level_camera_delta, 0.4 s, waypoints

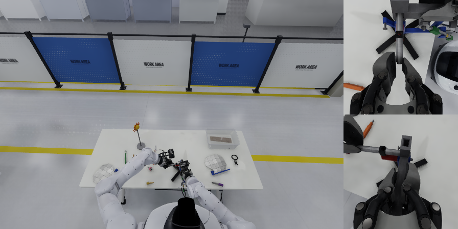R 93 1157 568, -29 48 83, 94 0 33, 19. L -6 1157 594, 66 74 13, 20 -1 -98, 11. Camera 1323, 0 71 70, 100 0 0

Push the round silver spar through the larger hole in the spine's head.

R499500499500500500487 L512501502501500500495
